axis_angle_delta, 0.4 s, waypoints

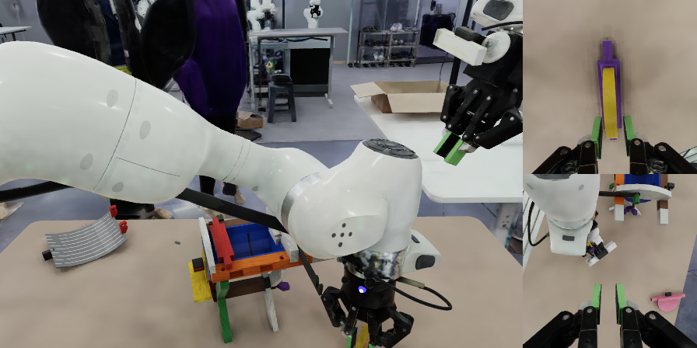R 448 -287 340, -3 47 -88, 95 30 12, 20. L 350 -164 46, -1 0 -100, -51 -86 0, 27. Camera -90 -28 567, 90 3 -44, 3 -100 -2

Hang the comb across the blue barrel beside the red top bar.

right position: 0.0 -0.1 -0.1; rotation: -0.37 -0.92 0.11 0.1; gripper: 2.0
left position: 0.0 0.0 -0.8; rotation: -0.07 -0.99 0.10 0.8; gripper: 2.4
